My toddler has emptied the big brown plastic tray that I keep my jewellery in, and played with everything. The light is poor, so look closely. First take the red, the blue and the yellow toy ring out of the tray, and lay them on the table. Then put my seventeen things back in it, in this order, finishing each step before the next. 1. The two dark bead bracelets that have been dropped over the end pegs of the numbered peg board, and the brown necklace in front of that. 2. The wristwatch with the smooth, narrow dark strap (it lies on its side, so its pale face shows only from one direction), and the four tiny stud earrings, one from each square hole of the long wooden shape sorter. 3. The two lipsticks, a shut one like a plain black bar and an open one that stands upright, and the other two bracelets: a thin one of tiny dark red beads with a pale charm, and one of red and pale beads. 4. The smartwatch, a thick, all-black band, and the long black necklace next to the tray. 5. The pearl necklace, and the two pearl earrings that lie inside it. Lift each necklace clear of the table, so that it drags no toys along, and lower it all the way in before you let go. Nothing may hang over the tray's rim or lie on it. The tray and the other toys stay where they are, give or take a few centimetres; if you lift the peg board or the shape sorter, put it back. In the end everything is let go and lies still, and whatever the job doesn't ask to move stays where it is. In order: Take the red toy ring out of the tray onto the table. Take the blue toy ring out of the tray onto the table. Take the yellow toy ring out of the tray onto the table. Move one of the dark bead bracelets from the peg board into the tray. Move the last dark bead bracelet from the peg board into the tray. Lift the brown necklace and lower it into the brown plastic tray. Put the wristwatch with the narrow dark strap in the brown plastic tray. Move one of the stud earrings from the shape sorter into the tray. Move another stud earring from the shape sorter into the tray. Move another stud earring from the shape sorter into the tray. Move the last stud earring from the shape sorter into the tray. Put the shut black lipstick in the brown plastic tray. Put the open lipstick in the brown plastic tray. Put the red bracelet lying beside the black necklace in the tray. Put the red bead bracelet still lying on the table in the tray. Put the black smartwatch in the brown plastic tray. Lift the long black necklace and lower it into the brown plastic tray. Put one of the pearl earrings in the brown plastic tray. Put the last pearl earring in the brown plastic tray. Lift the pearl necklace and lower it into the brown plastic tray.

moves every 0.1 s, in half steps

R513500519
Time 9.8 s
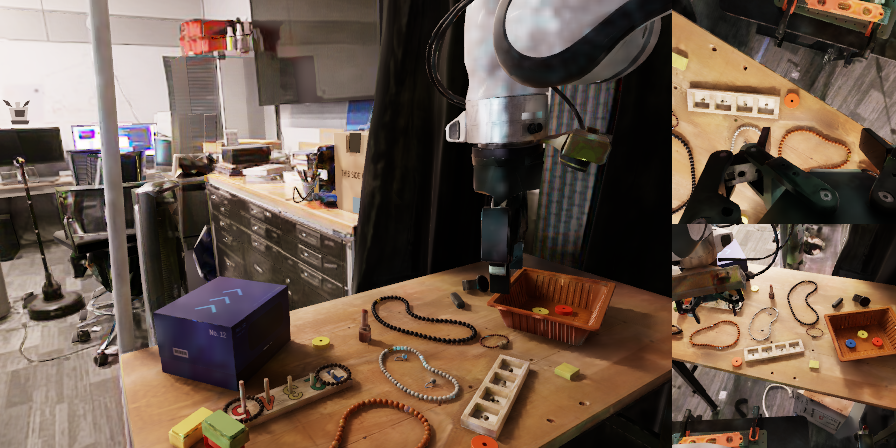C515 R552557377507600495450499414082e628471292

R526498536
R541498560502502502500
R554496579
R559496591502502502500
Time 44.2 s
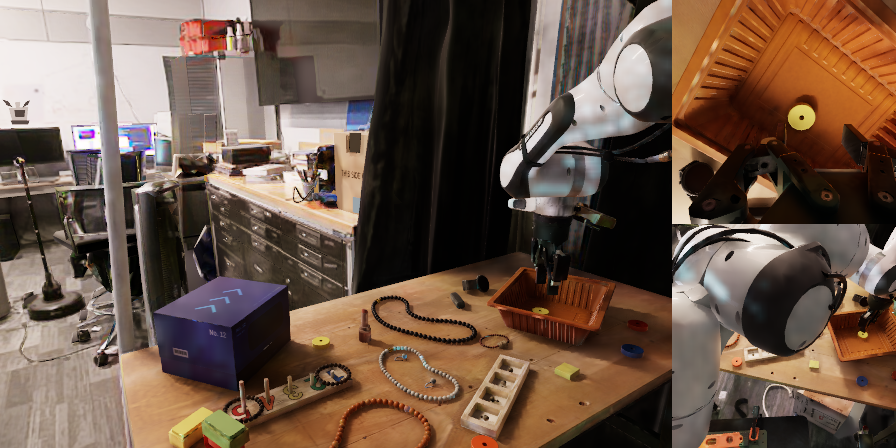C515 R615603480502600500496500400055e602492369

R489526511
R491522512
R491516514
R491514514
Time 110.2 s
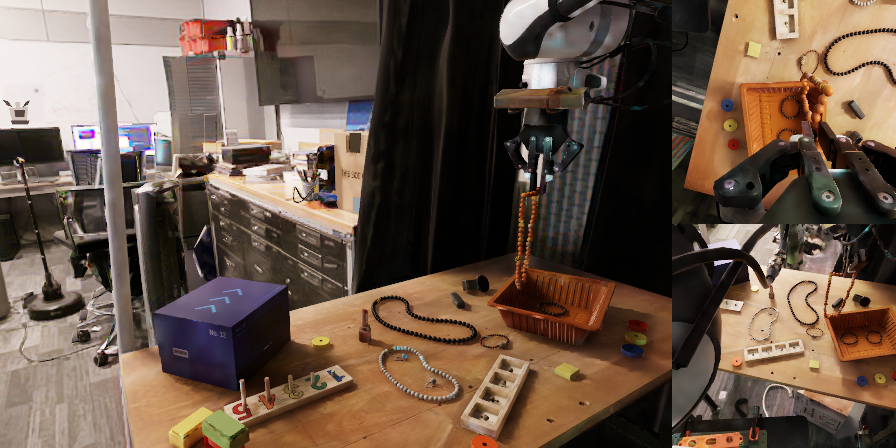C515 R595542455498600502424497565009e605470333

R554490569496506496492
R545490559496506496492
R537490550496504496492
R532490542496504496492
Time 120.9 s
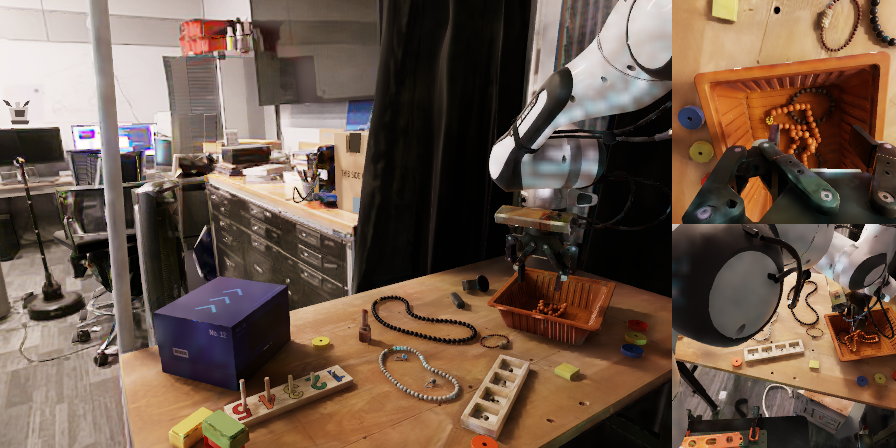C515 R602596464501600499429501570066e595481355

R425496408502504502500
R427496412502504502500
R425494412504506502500
R425494412504506502500
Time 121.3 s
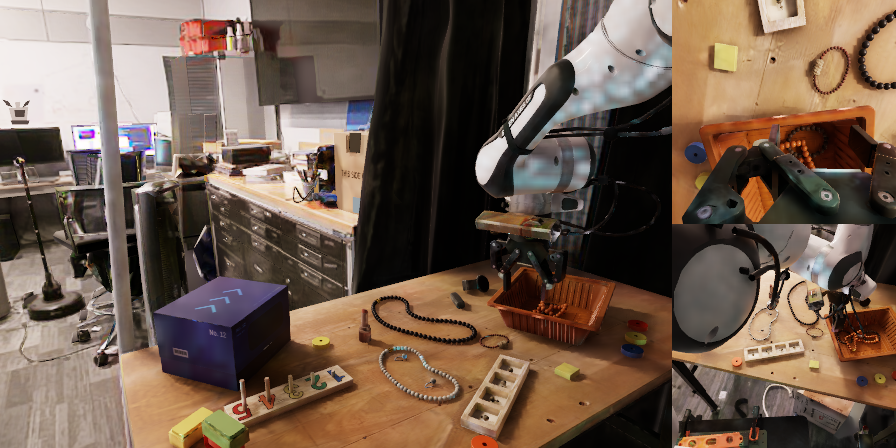C515 R591596454501600499431502572066e595477348

R425494412504504502500
R423496412502504504500
R423496412502504504500
R423498414502504504500
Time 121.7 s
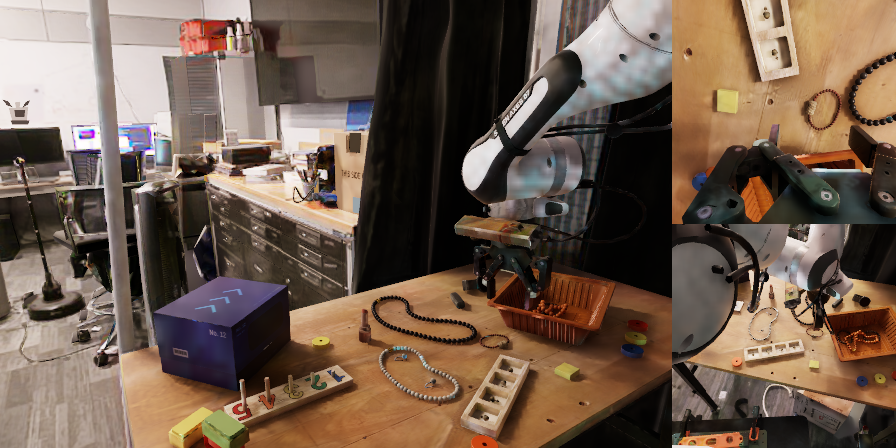C515 R579595445502600498432502573066e595474341

R423498416504504504500
R423498416504504504500
R425498414502504504500
R425498414502504504500
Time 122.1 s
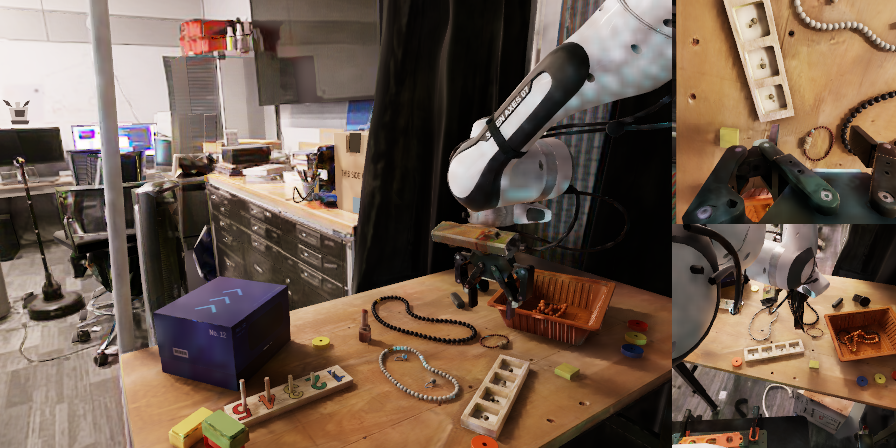C515 R567595435502600499434502575066e596472336

R425498416502504504500
R427498416502504504500
R426498418502504504500
R426498418502504504500
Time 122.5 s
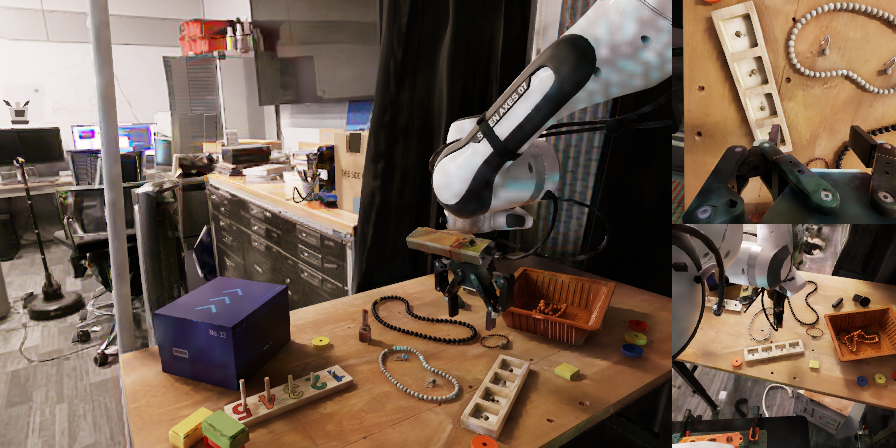C515 R555595426502600499435502576066e597470332

R428498418502504504500
R428500418502506504500
R428500418502506504500
R430500420502504504500
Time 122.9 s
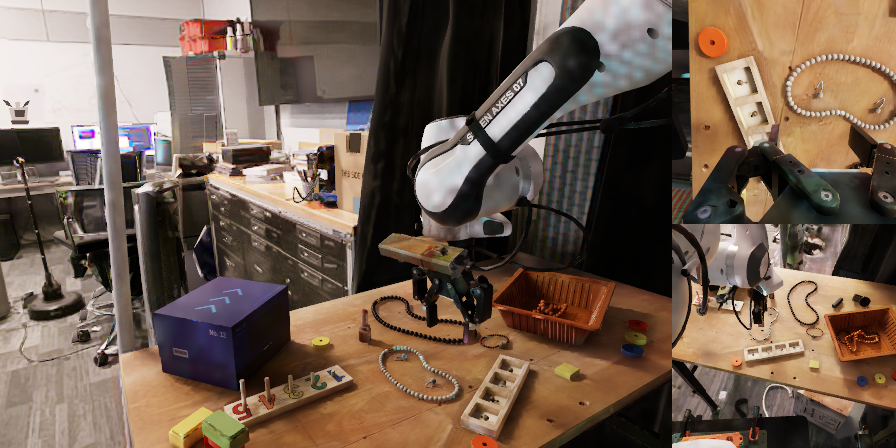C515 R544595416502600499438502578066e596470329

R430500420502504504500
R430500420502504504500
R430502420502504504500
R432502422502504504500
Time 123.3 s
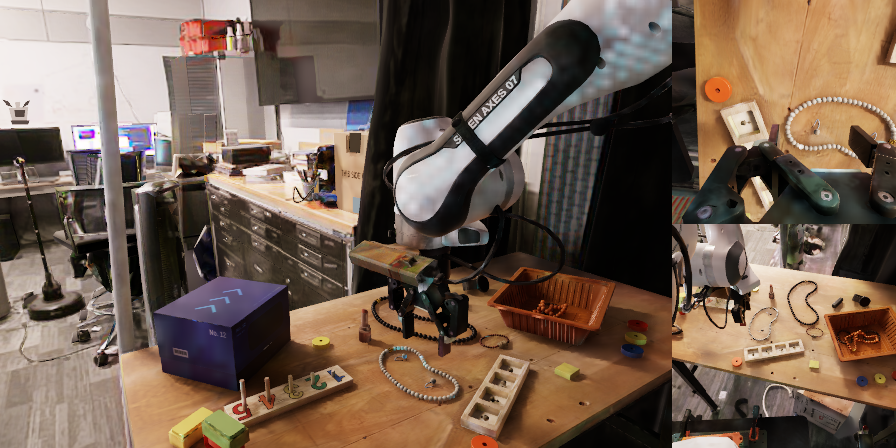C515 R532595406502600500439501579066e595469327

R432502422502504504500
R432502422500504504500
R432500424500504504500
R432502424500506504500
